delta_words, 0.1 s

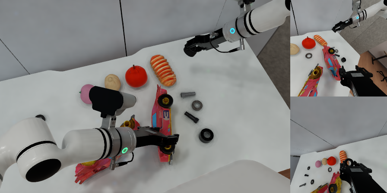R 157 575 467, -50 81 30, 87 46 21, 45. L 51 562 175, 65 70 31, 74 -49 -46, 57. Camera 748, 0 89 45, 100 0 0

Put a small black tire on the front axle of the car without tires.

R up 27 near 2 tipnear 3 cw 3 tipleft 5 close 45 L left 7 up 7 away 4 tipnear 2 ccw 3 tipright 5 open 1
